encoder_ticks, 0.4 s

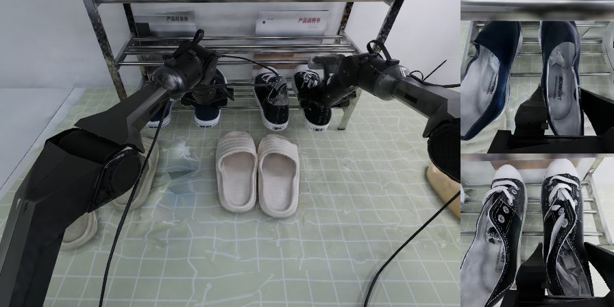R joints 8 129 -111 -5 39 10, 584 -218 102, 58 2 -82, 3 -100 0, 73. L joints -24 138 -135 17 58 -31, 571 87 117, 57 0 -82, -2 -100 -2, 64. Camera 9 26 518, 68 0 -73, 0 -100 0
2141,3512,784,1990,2494,2167,73,1769,3620,510,2237,2710,1693,64

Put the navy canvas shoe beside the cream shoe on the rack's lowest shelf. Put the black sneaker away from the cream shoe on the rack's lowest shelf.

2136,3513,784,1994,2493,2166,33,1770,3620,513,2229,2710,1693,24
